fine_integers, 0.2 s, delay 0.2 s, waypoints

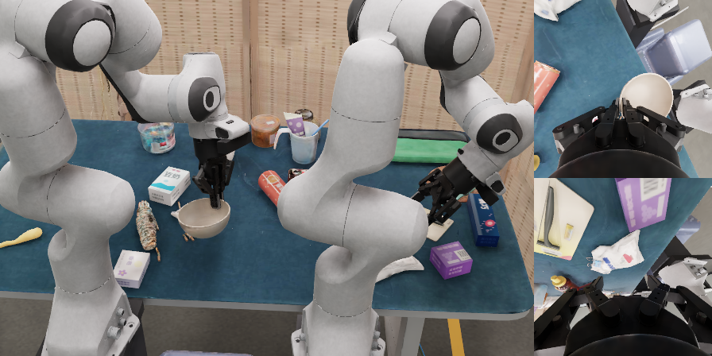R 294 -410 124, -20 65 -73, -98 -15 13, 85. L 271 37 143, -28 -11 -95, -87 44 21, 6. Camera -871 -207 1088, 79 9 -61, 11 -99 0
29408,-40981,12426,-19445,17477,8788,8495,27130,3667,14307,15175,-23979,-827,593

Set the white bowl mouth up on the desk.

28201,-47430,10768,-22743,16664,5936,8500,25126,5515,9280,16097,-25376,-2387,21
